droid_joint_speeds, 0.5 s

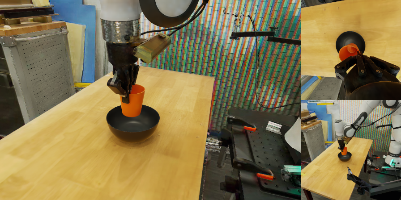R joints 10 15 6 -123 -12 136 29, 542 131 153, -1 -12 -99, 10 99 -12, 6. Camera 340 589 408, 24 -85 -46, -95 -30 5

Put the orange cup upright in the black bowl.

[0.00, 0.00, 0.00, 0.00, 0.00, 0.00, 0.00, 1.00]
